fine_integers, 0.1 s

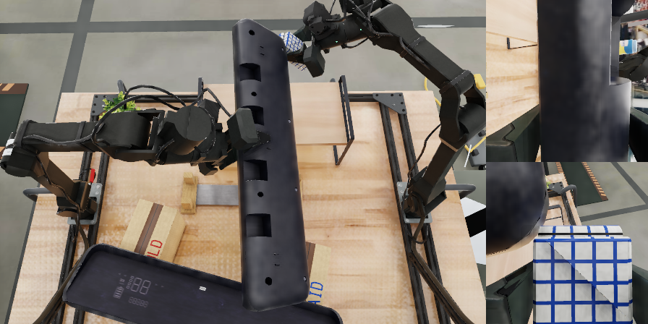R 315 -97 301, 12 83 -54, 98 -19 -8, 54. L 18 -12 375, 27 -85 -45, -3 -48 88, 55. Camera -305 13 1015, 41 0 -91, 0 -100 0
31477,-9718,30108,-18036,-14180,-9044,5395,1835,-1152,37496,20498,1331,3043,5489

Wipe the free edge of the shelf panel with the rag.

31883,-9272,30406,-17917,-14502,-9170,3970,1846,-1159,37474,20515,1368,3028,4016
